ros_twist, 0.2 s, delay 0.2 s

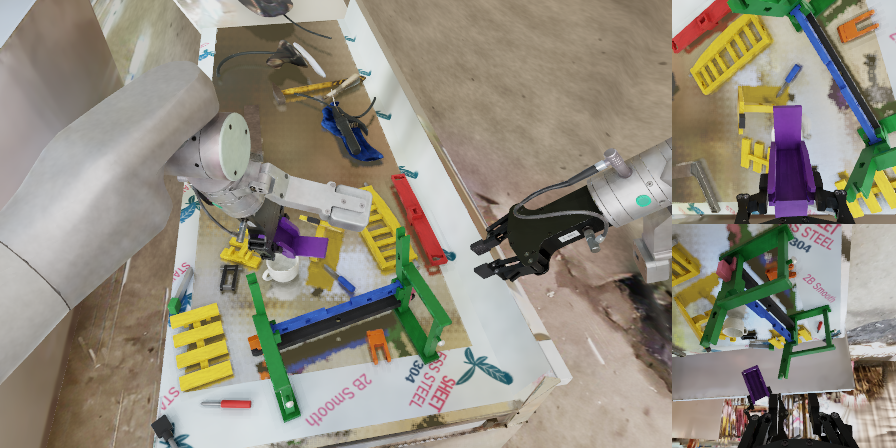R 415 -160 287, 17 65 -74, -97 24 -2, 28. L 544 94 234, 37 -22 -90, -86 30 -42, 42. Camera 121 71 694, 68 -10 -73, -15 -99 0

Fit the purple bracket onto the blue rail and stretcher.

right_twist: {linear: {x: 0.000, y: 0.000, z: 0.000}, angular: {x: 0.00, y: 0.00, z: 0.00}}
right_gripper: {position: 0.029}
left_twist: {linear: {x: -0.114, y: -0.118, z: -0.094}, angular: {x: 0.63, y: 0.12, z: -1.12}}
left_gripper: {position: 0.000}
